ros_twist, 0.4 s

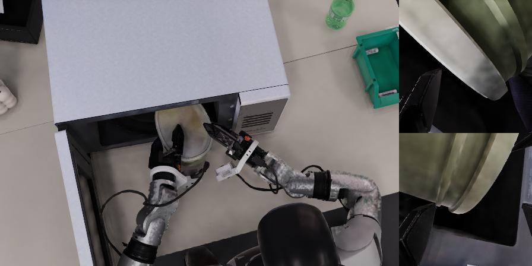R 339 69 169, 72 69 8, -30 20 93, 82. L 340 165 159, 93 -20 -30, -8 70 -71, 62. Camera 3 161 1270, 28 -6 -96, -20 -98 0

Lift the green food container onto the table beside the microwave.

right_twist: {linear: {x: -0.125, y: -0.100, z: -0.019}, angular: {x: 0.01, y: 0.01, z: -0.03}}
right_gripper: {position: 0.081}
left_twist: {linear: {x: -0.129, y: -0.086, z: -0.010}, angular: {x: -0.01, y: -0.01, z: -0.09}}
left_gripper: {position: 0.060}
